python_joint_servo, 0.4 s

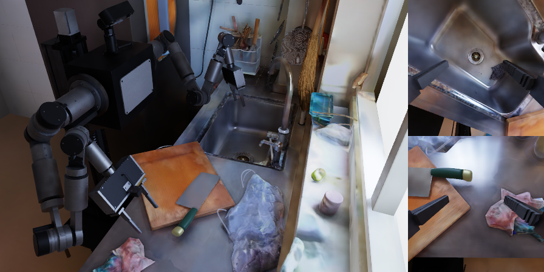R joints 136 -53 -80 -137 62 142 38, 317 -397 88, 55 2 -83, -2 -100 -3, 92. L joints -134 -115 83 -125 44 143 -7, 392 393 94, 29 -1 -96, 60 -77 20, 92. Camera 701 -946 822, -28 78 -56, 94 34 0
right.servo_j([2.375, -0.933, -1.399, -2.400, 1.084, 2.470, 0.657])
right.gripper.move(0.092)
left.servo_j([-2.341, -2.003, 1.452, -2.187, 0.763, 2.504, -0.123])
left.gripper.move(0.092)

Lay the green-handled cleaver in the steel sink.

right.servo_j([2.432, -0.916, -1.490, -2.209, 1.179, 2.386, 0.903])
left.servo_j([-2.341, -2.003, 1.451, -2.187, 0.763, 2.504, -0.123])
